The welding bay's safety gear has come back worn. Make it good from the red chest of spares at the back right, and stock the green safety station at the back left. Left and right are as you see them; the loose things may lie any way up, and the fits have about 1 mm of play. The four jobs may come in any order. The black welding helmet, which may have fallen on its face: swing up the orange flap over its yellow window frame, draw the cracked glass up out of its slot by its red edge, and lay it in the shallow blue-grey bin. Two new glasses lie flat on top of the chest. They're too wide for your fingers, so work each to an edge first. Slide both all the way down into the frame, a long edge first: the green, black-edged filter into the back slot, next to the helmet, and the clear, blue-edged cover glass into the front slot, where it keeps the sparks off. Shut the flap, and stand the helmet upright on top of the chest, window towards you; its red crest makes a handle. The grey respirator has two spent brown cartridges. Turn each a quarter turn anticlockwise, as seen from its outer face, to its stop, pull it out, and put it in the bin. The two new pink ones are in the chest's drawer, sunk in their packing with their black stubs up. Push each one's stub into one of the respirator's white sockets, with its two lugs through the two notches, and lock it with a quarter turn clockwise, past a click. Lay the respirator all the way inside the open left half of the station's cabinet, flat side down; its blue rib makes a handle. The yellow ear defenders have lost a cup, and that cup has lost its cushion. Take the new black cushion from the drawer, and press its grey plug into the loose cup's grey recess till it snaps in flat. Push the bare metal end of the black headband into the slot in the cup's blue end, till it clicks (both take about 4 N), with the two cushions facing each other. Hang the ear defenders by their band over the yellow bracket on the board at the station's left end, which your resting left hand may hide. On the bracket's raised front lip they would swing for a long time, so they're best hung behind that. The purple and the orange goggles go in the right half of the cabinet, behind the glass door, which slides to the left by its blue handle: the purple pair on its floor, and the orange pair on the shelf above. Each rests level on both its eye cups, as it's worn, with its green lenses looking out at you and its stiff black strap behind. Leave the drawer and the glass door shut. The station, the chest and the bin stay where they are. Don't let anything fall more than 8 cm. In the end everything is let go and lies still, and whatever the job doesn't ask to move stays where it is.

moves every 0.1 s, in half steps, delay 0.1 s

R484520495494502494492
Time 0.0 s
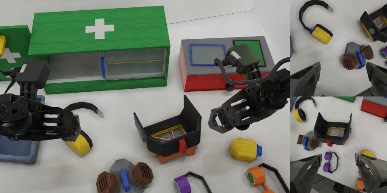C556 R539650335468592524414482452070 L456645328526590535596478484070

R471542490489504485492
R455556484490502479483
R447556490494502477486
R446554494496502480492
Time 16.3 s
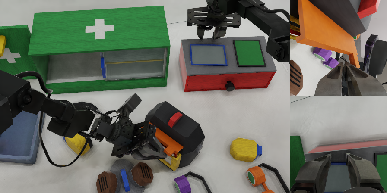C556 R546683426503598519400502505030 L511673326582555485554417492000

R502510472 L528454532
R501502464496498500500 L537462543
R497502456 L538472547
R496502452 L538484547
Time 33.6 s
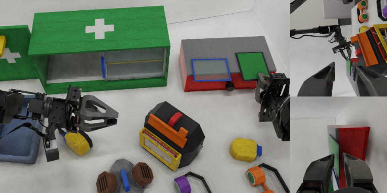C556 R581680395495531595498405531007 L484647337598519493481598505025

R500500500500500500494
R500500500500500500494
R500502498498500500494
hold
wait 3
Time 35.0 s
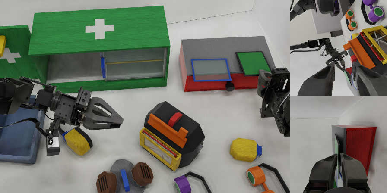C556 R581674396495532595498405532003 L488652335589538474470590530025

R500460494 L534526505563568539500
R500472498 L534524507563570537495
R500482500 L533524509564570533500
R500490498 L535522511564572531500
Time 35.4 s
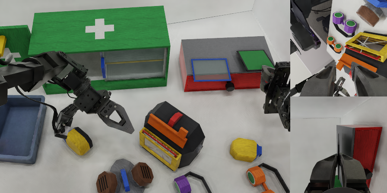C556 R581670395495533594498406533003 L493659334562568460474566570020

R500490498 L535522513564572529500
R500492500 L537522515564574527500
R500494500 L539522515562576525500
R500494500 L541522517560578523495
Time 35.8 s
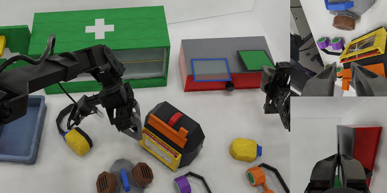C556 R581670395495533594498405533003 L498665334531589466503535594020

R500496500 L543524517559580521495
L545524518555580518495
L545522516553578518500
L539514517543564513500
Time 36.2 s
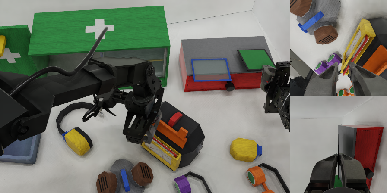C556 R581669395495532595498405532003 L503671334506599486545510589014

L537508517533552509500
L525500518522530504500
L519492516514516499500
L515490513508506497500
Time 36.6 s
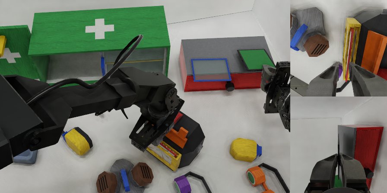C556 R581669395495532595498405532003 L506673335499600498562502578014

L513490511506504496500
L513488511506506496500
L513488511506504496500
L511490509504504496500
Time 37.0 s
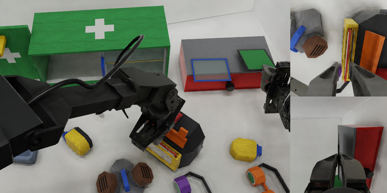C556 R581669395495532595498405532003 L506673336500600499563501578014

L508492507
L506494502
L504496500
L502496502
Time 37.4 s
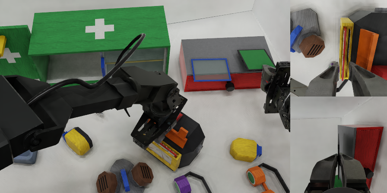C556 R581669395495532595498405532003 L507673336501600500564500577014

L500496502
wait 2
L502510500
L500520500
L500528500
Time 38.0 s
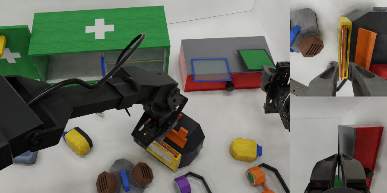C556 R581669395495532595498405532003 L508672337502600501564497577014

L496530496
L493532491
L491530491
L491532489496500506500
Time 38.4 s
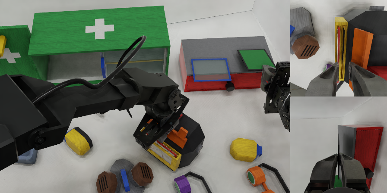C556 R581669395495532595498405532003 L509675338503600502564496577014

L491532489496500506500
L489532489
L489530487
L489524489
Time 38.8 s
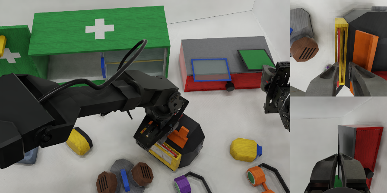C556 R581669395495532595498405532003 L509677338503600502564497577014

L489520489
L489518489
L489518489
L491516491
L491516489
L491516489498500504487
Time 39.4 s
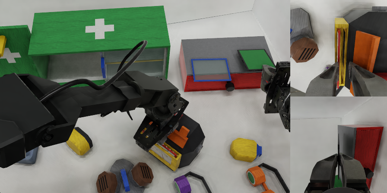C556 R581669395495532595498405532003 L509678338503600502564497577014

L491516491498500504487
L491516491498498504495
L494508494
L496506494
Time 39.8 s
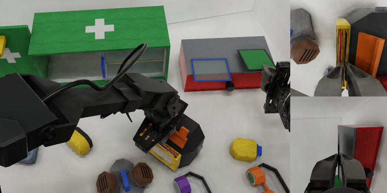C556 R581669395495532595498405532003 L508679337502600502564497577000

L496504496
L498502498
hold
hold
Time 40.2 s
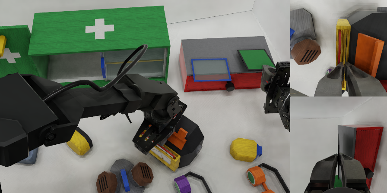C556 R581669395495532595498405532003 L508680337501600501564498577000

hold
L500500500500500500514
L500500500500500500512
L500500498498502500510
L498500498498502500507
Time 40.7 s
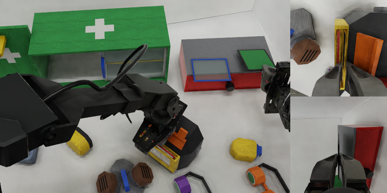C556 R581669395495532595498405532003 L508680337501600502564498577004

L498482498498500500508
L500464500500500500507
L498454500500500500507
L504448504502502498505
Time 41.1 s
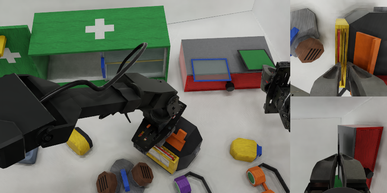C556 R581669395495532595498405532003 L506677335499600499564501577010

L509458511504500496500
L513468513504500494500
L513476515507500492500
L513478513507500492500
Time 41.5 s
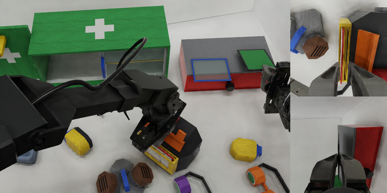C556 R581669395495532595498405532003 L506674334498600498564503577012

L511478513504500494500
L511480513504500494500
L511484511504500494500
L505490508
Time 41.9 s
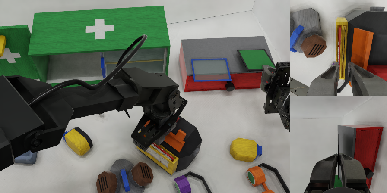C556 R581669395495532595498405532003 L507673335500600500564500577012

L504496504
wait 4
L496500498
L492500493
L489502489
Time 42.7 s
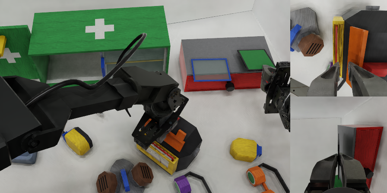C556 R581669395495532595498405532003 L508671336502600501564498577012

L483504485
L481506482
L485506487
L489508487
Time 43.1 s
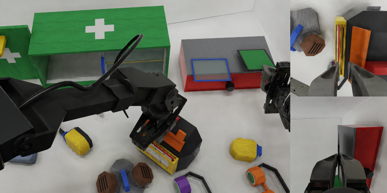C556 R581669395495532595498405532003 L507671335502600502564497577012

L491508491
L493508491
L491506491
L491508491
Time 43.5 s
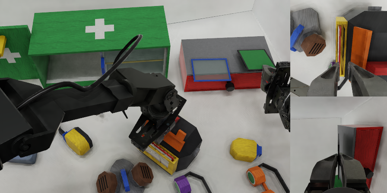C556 R581669395495532595498405532003 L506671335502600502564498577012

L492504493
L496502498
hold
hold
